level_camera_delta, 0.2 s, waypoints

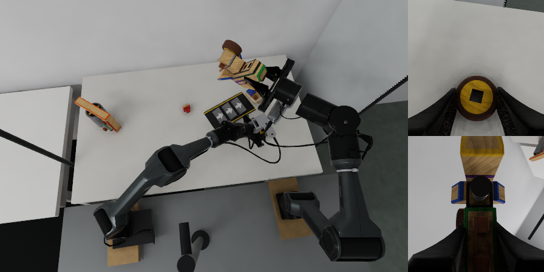R 119 495 370, -81 6 58, -52 37 -77, 31. L 225 885 372, 67 69 27, 37 1 -93, 51. Camera 908, -2 93 37, 100 2 0

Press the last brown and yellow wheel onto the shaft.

R500500500500500500469 L492476507503501503458
